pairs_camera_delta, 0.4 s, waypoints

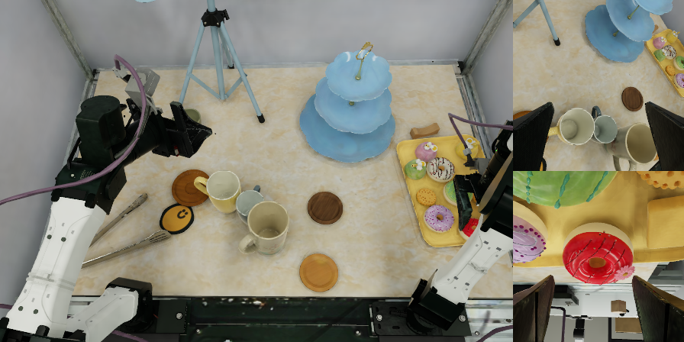R 519 125 973, -2 69 72, 99 9 -6, 74. L -128 -84 809, 62 -50 61, 76 20 -62, 89. Camera 979, -4 -49 -87

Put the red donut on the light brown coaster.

R: position x=+6 y=+9 z=+29 rotation rx=+2.0 ry=+1.1 rz=-0.7 grip=+1 | L: position x=+0 y=+0 z=+0
